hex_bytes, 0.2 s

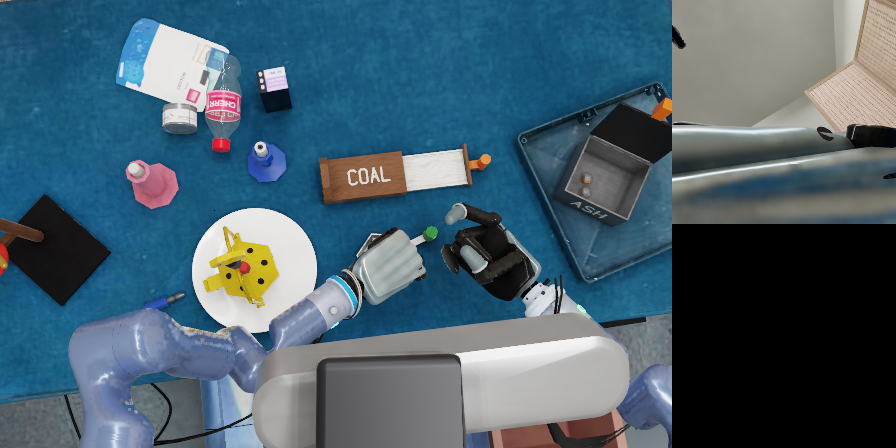R 165 845 122, -60 -77 21, -28 45 85, 39, tips -34 80 132, -33 140 133, -28 83 92, -42 84 79, -72 97 92. L 85 1068 99, 5 100 0, 90 -4 44, 29, tips 17 81 124, 15 132 126, 15 85 84, 29 85 71, 58 99 87. Camera 1121, 0 99 16, 100 0 0

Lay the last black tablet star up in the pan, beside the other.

80080080080080080081080080080080080080080080080080080080080080080083881E877835830811FFF800800800800800800800800800800800800800800800
